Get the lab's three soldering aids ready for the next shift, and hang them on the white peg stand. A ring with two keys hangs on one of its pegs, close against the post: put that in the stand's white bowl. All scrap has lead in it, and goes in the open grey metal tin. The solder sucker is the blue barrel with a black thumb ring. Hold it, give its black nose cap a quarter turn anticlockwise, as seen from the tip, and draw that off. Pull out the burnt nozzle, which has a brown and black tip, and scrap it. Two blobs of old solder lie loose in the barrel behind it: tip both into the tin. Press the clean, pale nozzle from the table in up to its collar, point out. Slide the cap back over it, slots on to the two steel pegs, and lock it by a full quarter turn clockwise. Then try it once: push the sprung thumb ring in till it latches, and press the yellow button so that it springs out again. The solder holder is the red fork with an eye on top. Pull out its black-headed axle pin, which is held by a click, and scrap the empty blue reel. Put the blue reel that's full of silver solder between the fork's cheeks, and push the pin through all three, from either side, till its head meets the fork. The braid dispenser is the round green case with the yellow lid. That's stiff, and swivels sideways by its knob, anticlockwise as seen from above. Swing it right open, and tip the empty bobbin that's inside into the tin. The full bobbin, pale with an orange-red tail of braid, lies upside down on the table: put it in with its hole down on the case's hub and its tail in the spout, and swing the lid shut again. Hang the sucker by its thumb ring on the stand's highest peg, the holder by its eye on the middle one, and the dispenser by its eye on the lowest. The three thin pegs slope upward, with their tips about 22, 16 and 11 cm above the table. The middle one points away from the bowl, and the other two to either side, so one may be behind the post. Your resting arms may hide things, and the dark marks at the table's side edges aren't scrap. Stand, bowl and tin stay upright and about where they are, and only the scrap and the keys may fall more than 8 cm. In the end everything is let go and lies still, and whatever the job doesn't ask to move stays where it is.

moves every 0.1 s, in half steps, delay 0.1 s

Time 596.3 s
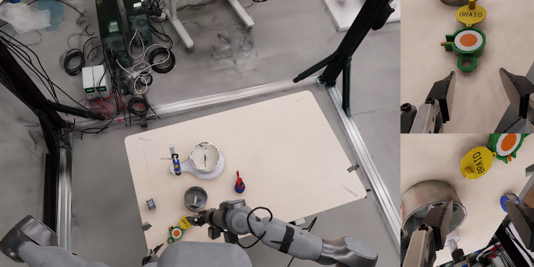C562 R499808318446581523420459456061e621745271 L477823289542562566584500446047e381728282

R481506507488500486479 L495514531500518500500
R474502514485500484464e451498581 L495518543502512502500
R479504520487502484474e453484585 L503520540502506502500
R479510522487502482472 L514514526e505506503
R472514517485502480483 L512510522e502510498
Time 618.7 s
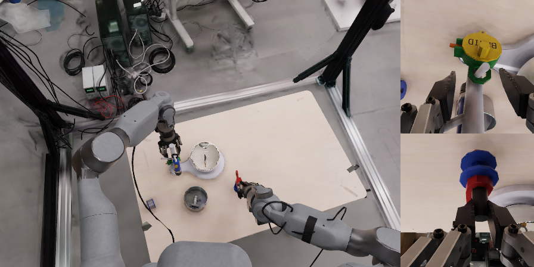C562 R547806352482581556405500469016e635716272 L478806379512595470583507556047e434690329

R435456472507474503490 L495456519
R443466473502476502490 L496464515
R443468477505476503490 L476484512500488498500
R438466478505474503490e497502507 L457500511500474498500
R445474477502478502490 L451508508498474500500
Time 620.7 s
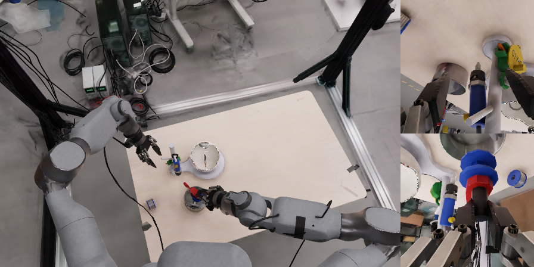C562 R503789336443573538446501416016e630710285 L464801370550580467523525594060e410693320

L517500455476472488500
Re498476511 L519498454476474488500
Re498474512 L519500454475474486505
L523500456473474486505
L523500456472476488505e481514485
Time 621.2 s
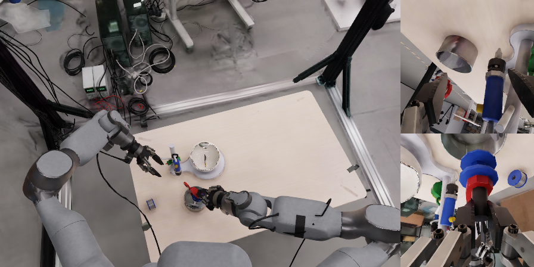C562 R504789336443573538446501416016e629707287 L469800360568565466503544590065e402697315

L525498457473478486500e484512486
L523500458471478486500
Re497480509 L521504456470478489500
Re497478509 L525502457470480489505
L530498463470480489505
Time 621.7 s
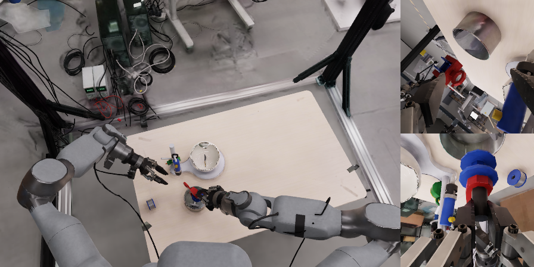C562 R504789336443573538446501416016e629706287 L477798350583545468492568573070e397702311

L529498467470480489505
L529498467468480489500
L528500471468482489500
L528500473466482489500
Re497484507 L527500477466484491500
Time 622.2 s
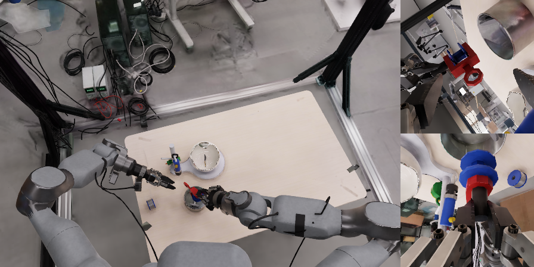C562 R504789336443573538446501416016e629705288 L484797344592529473488585551074e395708308

Re497484507 L525502480468486493500
L516502487479492495500
L514502489481494497500
L517498495479490495500e496520490
L515502493479492497500e496520490
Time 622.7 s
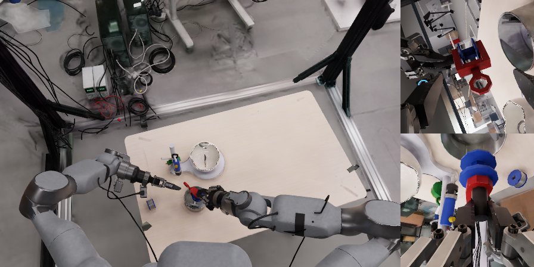C562 R504789336443573538446501416016e628703289 L490797341596517478489596527074e395713307

L509502492486496498500
L510500498486494498500
L512502500479492497500
Re497488505 L513504496477494498500
Re497486507 L512504496484496499500
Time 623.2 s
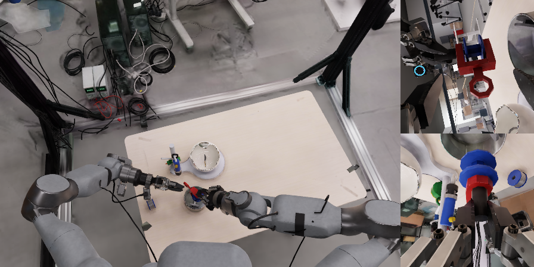C562 R504789336443573538446501416016e628703289 L493796341598512482490599512074e395716306

L504502499494498501500
hold
hold
hold
hold
hold
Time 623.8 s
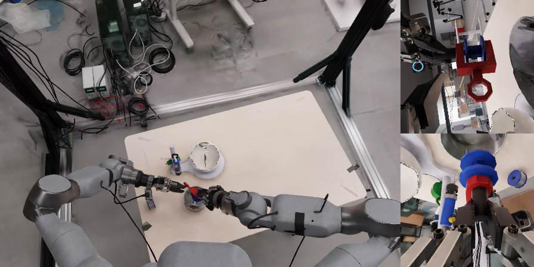C562 R504789336443573538446501416016e628702290 L494797341598511482490599507074e396717306

hold
hold
L517504495497500496500
L533506492495500493500
L542510487497500494500
L541510491
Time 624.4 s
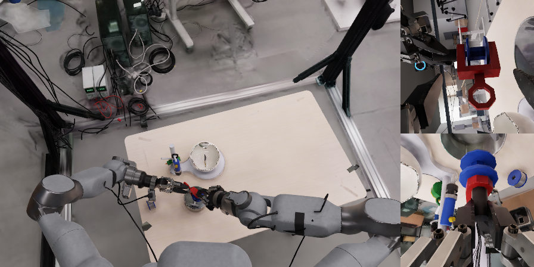C562 R504789336443573538446501416016e628701290 L499798340598508483493600505074e398719307

L533504491
L527502490
L513502494500502498460e512498510
L505502495500502500460e510496509
L500504500500500502460
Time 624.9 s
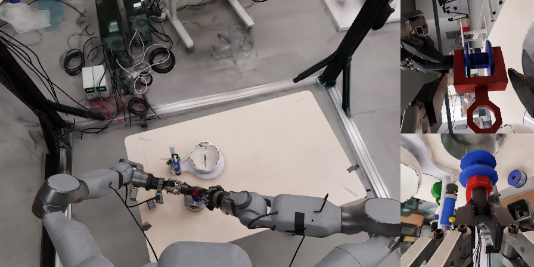C562 R504789336443573538446501416016e628701290 L504798339598507482494600505057e400720308

L498500502500500500460
L498502500500500500460
L498502500500500500460
R500492498
R502484498
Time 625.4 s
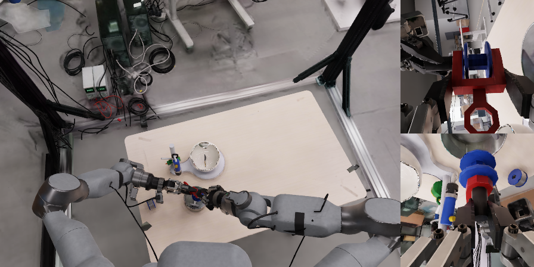C562 R503789336443573538446501416016e628701290 L504798339598507482494600505050e400720309

R502472498
R502464498
R502462498
R502466498
R502472498e504474497 Le508492509
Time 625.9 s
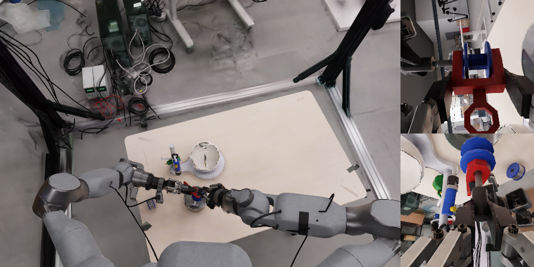C562 R504782336443573538446501416016e629698288 L504798339598507482494600505050e400720309

R500482498e500476502 Le508490509
R500486500
R500486498 L504494501
R502484498 L504496499
R502482502 L502496500
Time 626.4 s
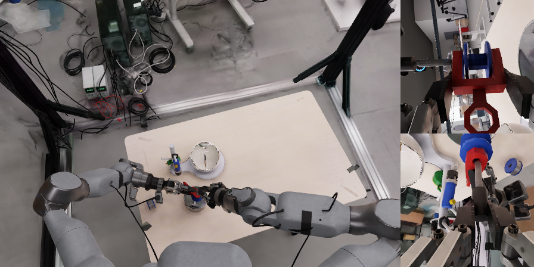C562 R504778335443573537446501416016e630694288 L504798339598508482493600505050e401719310

R502482502e500478498
R500484500e500476500
R500492500
hold
hold
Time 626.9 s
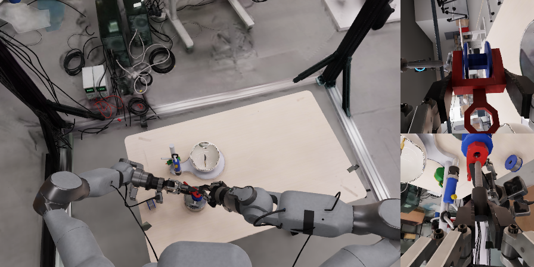C562 R505775335443573538446501416016e630691287 L504798339598508482493600505050e401719310

hold
R500500498491510508490
R499502496480520515490
R502504498477526518490
R502504502477526518490
R502506500477526518490
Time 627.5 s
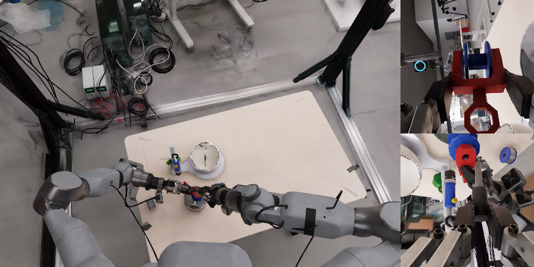C562 R504775334440572536435483426016e631693285 L504798339598508482493600505050e401719310

R502508502479526518490
R500508498479524518490
R500510498477526518490
R500512498477526518490
R500514498477526518490
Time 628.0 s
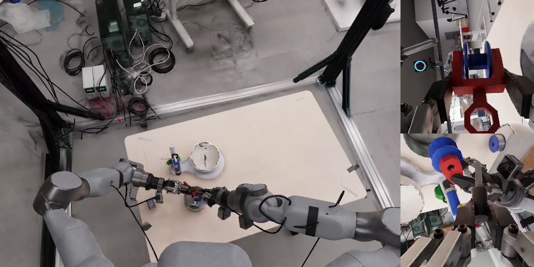C562 R503777333436569535426457448016e633697282 L504798339598508482493600505050e401719310

R499514496477526518490
R499514496477524518490 Le505492507
R497516494477524518490 Le507492507
R497518496477526518490
R495520493477526518490e504532487
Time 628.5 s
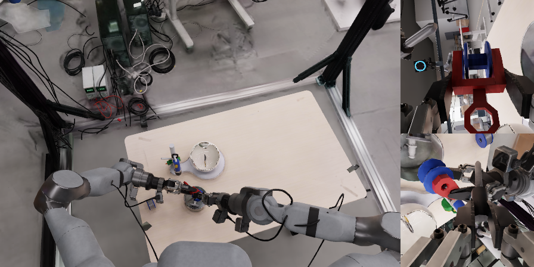C562 R502779331433565536426436477016e634701280 L504798339598508482493600505050e402718311

R497520494477526518490e504532487
R495522493477524518490
R495522493476524516490
R494524491476526516490
R492524491477526518490
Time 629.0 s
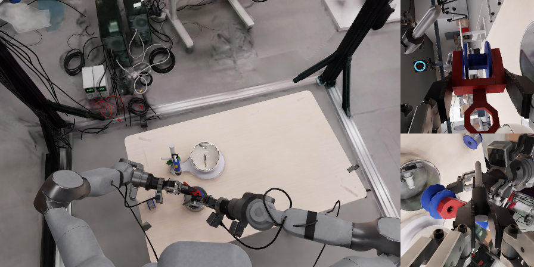C562 R500784330431561538437423509016e635708277 L504798339598508482493600505050e402718311

R490528487477524518490
R490530489477524518490
R490532487475524518490
R492532489477524518490
R490532489479524518490 L482520511497486494490
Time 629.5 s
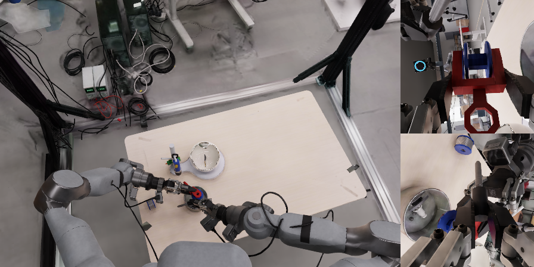C562 R497791327430557542458419541016e634715276 L504798339598508482493600505050e401719310

R490534487476524516490 L461540523492474489490
R494524491486514511490 L461546510491480495490
R492524491486516511490e495534485 L471540509499482504490
R490532491478522516490e491544483 L477530518501480508490
R485540484475524518490 L482520503503486520490
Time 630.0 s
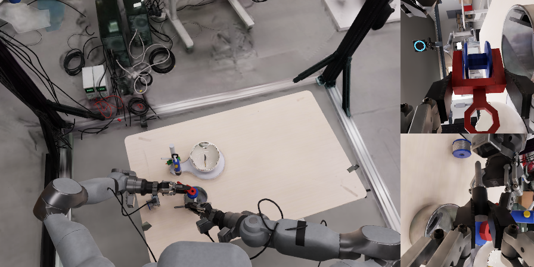C562 R495796325430556545476423559016e632723274 L498805343600504499496600502050e399722306

R488542488477526518490 L497508492509492529490
R487542484477526518490 L506486497511492531490
R489544484476524516490 L507486493509494531490
R487546484476524516490 L508486489509494531490
R485548484477526518490 L509488492509494531490
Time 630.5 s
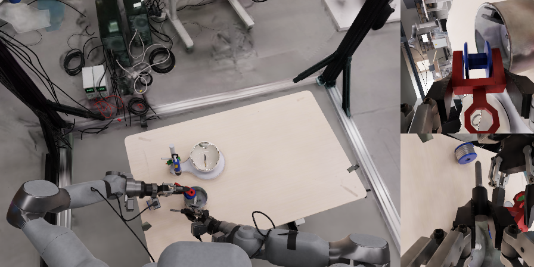C562 R491806322431554549504436576016e628734271 L496809344594532510467594508050e388710300

R485550482475526518490 L509488490507494531490
R485550480475524518490 L509490492507494531490e475466474
R492530489487514510490 L511488490507494531490e480472479
R499514494e495514485 L513488492507494531490
L513488492508496533490
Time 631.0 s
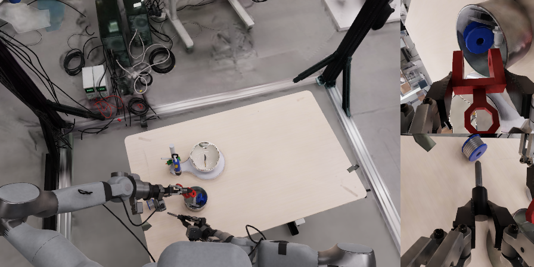C562 R488815319434553552526451583016e624744266 L496809343576561520436576511050e383699296

L513490492508496533490
L515492491505496532490
L515494491505496532490
L513494494506496534490
L515494491506496534490
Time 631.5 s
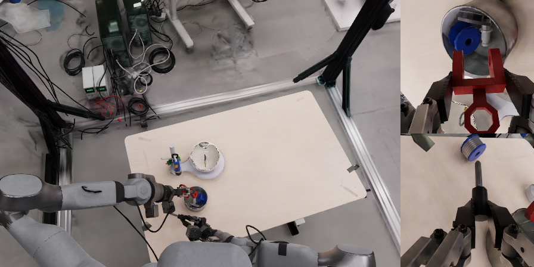C562 R488815319434553553526451583016e624745265 L497809342554580527416554509050e387694301

L515494495506496534490e554494554
L513498494504494534490e564498556
L513496496501498518490
L509498494
L496500503
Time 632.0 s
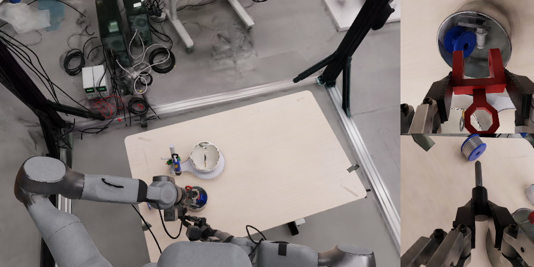C562 R488815319434553553526451583016e624745265 L500809341532590531405532508050e398692312

L497500505
L476478502499494504490
L455458497497488507490
L444460495495484509490
L436478490494480511490
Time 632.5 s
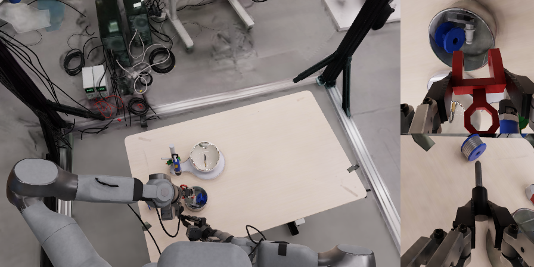C562 R488815319434553553526451583016e624745265 L493804340527591531404528501050e395689310

L434488493494480511490
L434496491492480511490
L429502489492478511490
L436504490494480511490e475508474
L435510488492480511490e478512477
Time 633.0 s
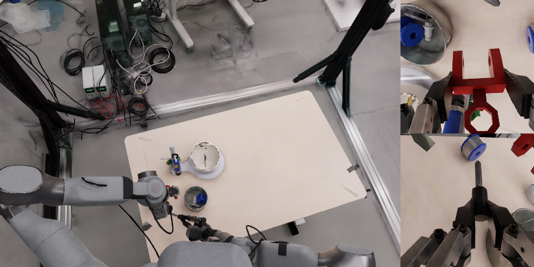C562 R488815319434553553526451583016e624745265 L474802338509596528403515479050e389686303

L441516487491480510490
L444516493494480511490
L463512494495488507490
L473512496497490505490
L471516495497490507490
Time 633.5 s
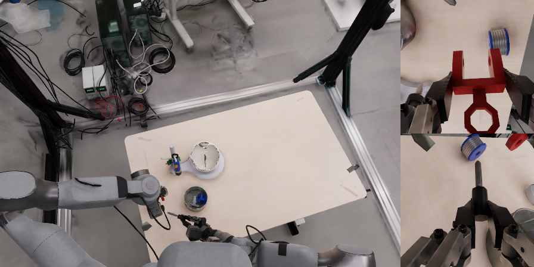C562 R488815319434553553526451583016e624745265 L463805336500597524406508466050e386687300

L471516495495490507490
L475512494495492505490
L480510499499494504490
L483510497499494504490
L483510495497494505490
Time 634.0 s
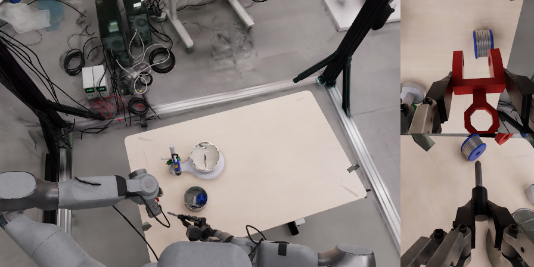C562 R488815319434553553526451583016e624745265 L458807335494598521409503459050e386688300

L483508497497494505490
L483508497499494504490
L489508498
L493506497
L496502499
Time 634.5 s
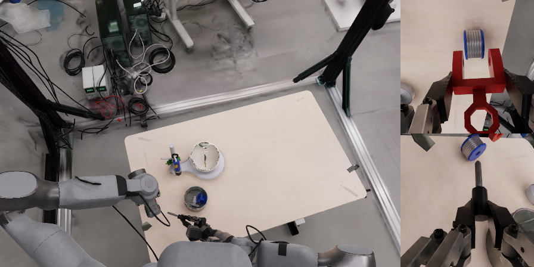C562 R488815319434553553526451583016e624745265 L455809335491598519410501456050e386689300

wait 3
L498510500
L498518500502500500490
L500520502504498497490
L502518498
L500516498
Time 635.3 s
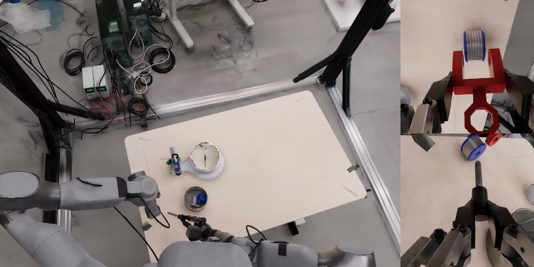C562 R488815319434553553526451583016e624745265 L455812335491597521411502455050e386690301

L500516500
L500516502
L500516500
L500524500
L500530500
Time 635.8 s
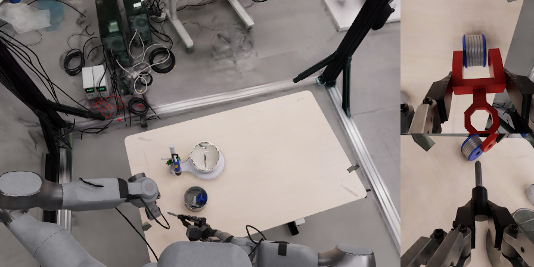C562 R488815319434553553526451583016e624745265 L455816335492597521411502455050e387692302

L500534500
L500534500
L500520500500518500490
L502508500500534500490
L502500502500538500490
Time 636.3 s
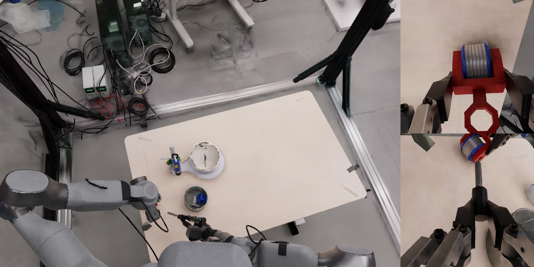C562 R488815319434553553526451583016e624745265 L455823335494597522406502467050e388694303

L504498499500538500490
L502498500500538500490
L502498500500538500490e488494488
L502498500500538500490e488494486
L506498497500538500490
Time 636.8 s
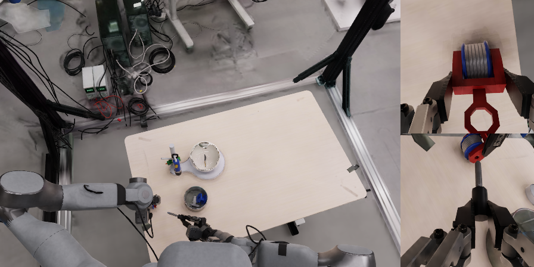C562 R488815319434553553526451583016e624745265 L455823335501597523400502499050e387691301

L504498497500538500490
L504498499500538498490
L502498500500536500490
L498498502500536500490
R485522509490504504490 L500498502500522500490
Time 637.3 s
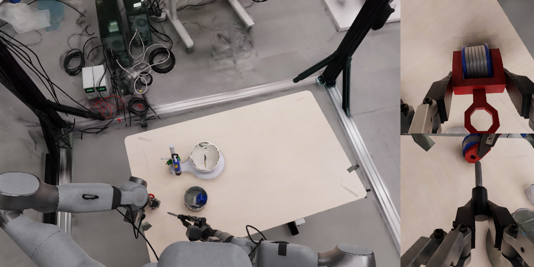C562 R488815319434553553526451583016e623745265 L457822335510597521406502535050e386689300

R472540517483508505490 L494498503
R474540516485508505490
R480532515488510504490
R484528513490510504490
R484522511492508503490
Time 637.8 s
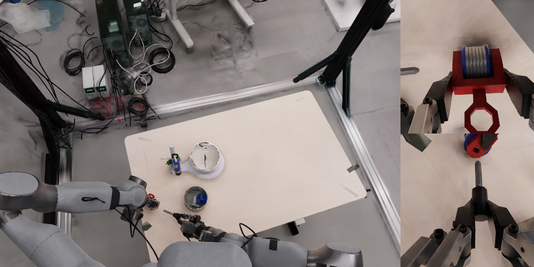C562 R482823322435557551534462586016e618751267 L457822335511597520408502540050e385688299

R489518510494508501490
R493510505
R492504503
R491502506
R487500506
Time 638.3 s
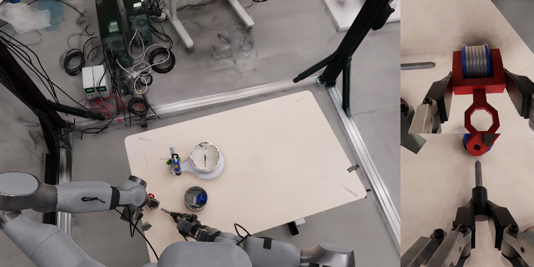C562 R479826323436558551538465586016e613755268 L456822335511597520408502540050e385688299

R487500508
R487500510
R493498507
R499498504
hold
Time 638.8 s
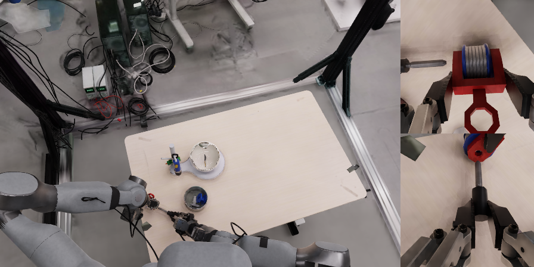C562 R476826324436558551538465586016e611757269 L456822335511597520408502540050e385688299

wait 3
R495498505503500504490
R489498506505500507490
R487500504505500505490
R488504498
R486502500
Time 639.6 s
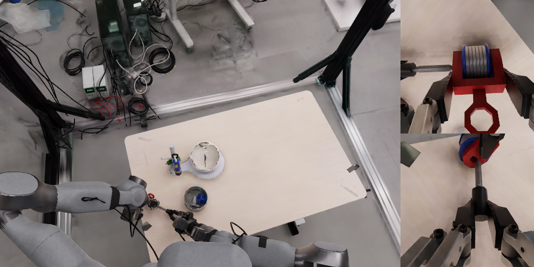C562 R474825326435554553539464585016e610758269 L457822335511597520408502540050e385688299

R486502502
R485500505
R487500506
R491498506
R496498503
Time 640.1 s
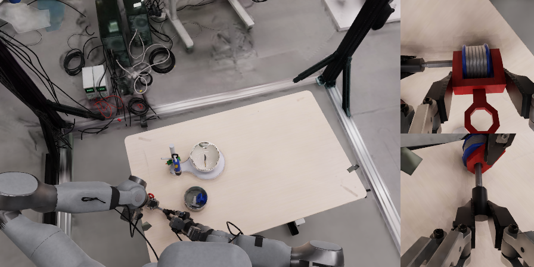C562 R471826326435554553539464585016e608759270 L456822335511597520408502540050e385688299

hold
hold
R493498505502498502490
R487498508
R482498511
R476498512
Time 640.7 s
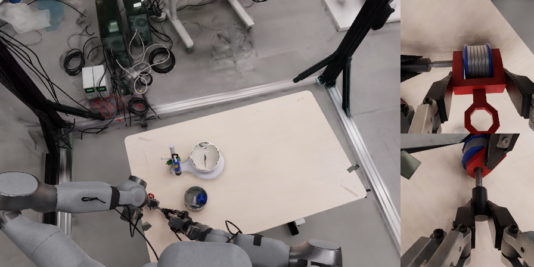C562 R469826327434554552538464585016e606760271 L456822335511597520408502540050e385688299

R475498510
R481498509
R487498506
R489498506
R487498506
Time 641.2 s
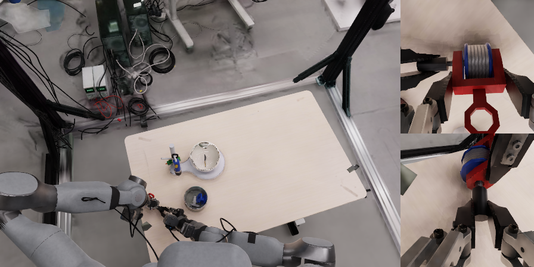C562 R465826330434554553538464585016e602762273 L456822335511597520408502540050e385688299

R489498506
R488498504
R489500506
R491498506
R494498503 L504500497
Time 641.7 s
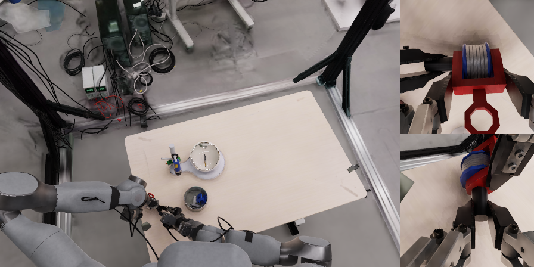C562 R462826331434554553538464585016e600763274 L456822336510597521408501540050e385688299

R496498501 L506500497
R496498501 L506500497
R496498501 L505500495
R496498501 L506500497
R496498501 L506500497
R496498501 L506500497
R496498501 L506500497
R496498501 L506500497
R496498501 L506500497
R496498501 L506500497
R496498501 L506500497
R496498501 L506500497
R496498501 L506500497
R496498501 L506500497
R496498501 L506500497
R496498501 L506500497
R496498501 L505500495
R496498501500500502516 L506500497
R496498501500500502516 L506500497
R496498501500500502513 L504500497
L496500503
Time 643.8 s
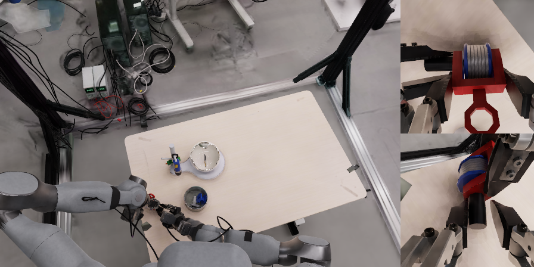C562 R462826332434553553539464585030e600763274 L457822335511597520408502540050e386688299

R497500496 L496500503
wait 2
R514490488
R529480479
R538476473
R536474472500500498500
